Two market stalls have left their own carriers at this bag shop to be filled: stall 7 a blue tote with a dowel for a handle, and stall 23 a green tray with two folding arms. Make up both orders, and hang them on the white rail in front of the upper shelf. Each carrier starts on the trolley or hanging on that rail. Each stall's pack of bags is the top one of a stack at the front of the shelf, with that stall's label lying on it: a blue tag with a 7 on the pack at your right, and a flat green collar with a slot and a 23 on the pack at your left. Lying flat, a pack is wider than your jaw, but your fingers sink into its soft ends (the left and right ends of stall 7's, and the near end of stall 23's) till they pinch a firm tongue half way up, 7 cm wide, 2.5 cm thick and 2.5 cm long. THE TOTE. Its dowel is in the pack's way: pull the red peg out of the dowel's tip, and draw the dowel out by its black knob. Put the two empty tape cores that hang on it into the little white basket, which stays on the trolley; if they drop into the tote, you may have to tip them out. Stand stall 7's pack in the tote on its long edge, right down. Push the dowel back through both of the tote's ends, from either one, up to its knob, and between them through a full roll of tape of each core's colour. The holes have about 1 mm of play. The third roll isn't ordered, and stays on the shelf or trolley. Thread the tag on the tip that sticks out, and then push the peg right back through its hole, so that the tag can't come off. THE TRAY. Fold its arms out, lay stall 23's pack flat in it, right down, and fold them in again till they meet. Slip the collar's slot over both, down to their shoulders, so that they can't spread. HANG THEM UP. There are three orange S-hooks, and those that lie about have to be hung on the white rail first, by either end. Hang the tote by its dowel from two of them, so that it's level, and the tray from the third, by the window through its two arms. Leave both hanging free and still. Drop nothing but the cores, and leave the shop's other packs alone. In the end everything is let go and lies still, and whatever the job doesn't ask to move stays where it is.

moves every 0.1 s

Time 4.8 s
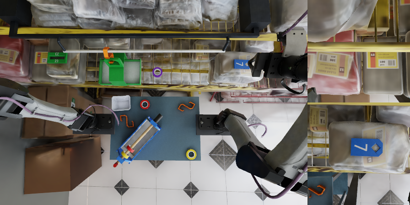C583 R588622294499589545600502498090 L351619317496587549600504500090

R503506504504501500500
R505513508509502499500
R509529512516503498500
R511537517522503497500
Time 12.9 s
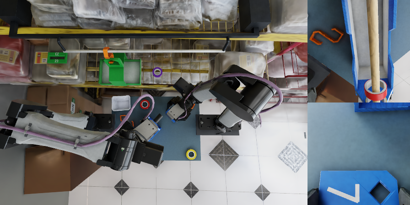C583 R521708255455576454430501571071 L479655228500600501569501427090

R495498501 L504509481498492499500
R496498501 L501505493500494500500
R496498502 L498503499501496501500
R496498502 L497503501501498502500
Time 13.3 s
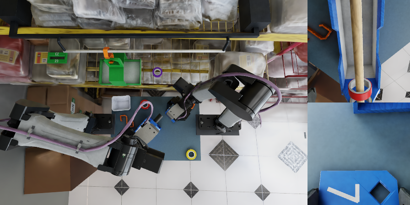C583 R520708255454576454430501571071 L481656225503600499572497431090

R497498501 L496503502501498502500
L495503502501499503500
L495502502501499503500
L496501501
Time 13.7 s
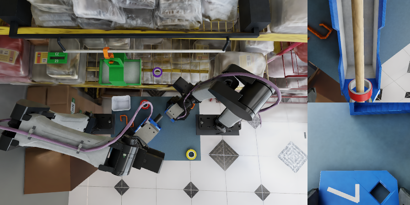C583 R520707255453575454430500571071 L480657225502600500573498432090

L496501502
L497500501
L498500501
hold
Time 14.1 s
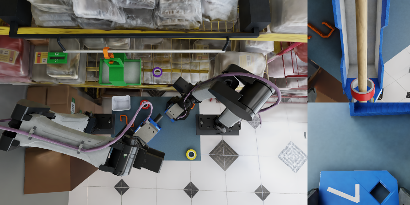C583 R519707255453575453430500571071 L480657225501600500573500432090

hold
hold
hold
hold
R501500500500500499515
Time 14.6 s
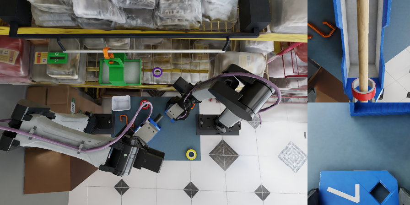C583 R520707255453575453430500571071 L479657226500600500573500432090

R501500499500500499515
R501500500500500500514
hold
hold
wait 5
